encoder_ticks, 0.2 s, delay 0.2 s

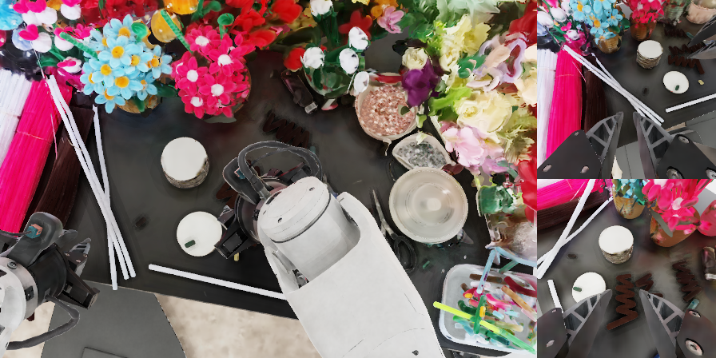R joints -83 -88 51 -59 -14 30 19, 335 54 43, 29 41 -87, 82 -57 0, 43. L joints 124 -67 -85 -92 -7 21 -11, 239 248 73, 52 -18 -84, -34 -94 0, 15. Camera 108 -21 1059, 25 5 -97, 18 -98 0
1109,1043,2633,1377,1884,2386,2269,43,3460,1290,1076,997,1968,2288,1921,15

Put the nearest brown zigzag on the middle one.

1144,1010,2637,1496,1886,2316,2249,43,3460,1291,1076,997,1968,2287,1921,14
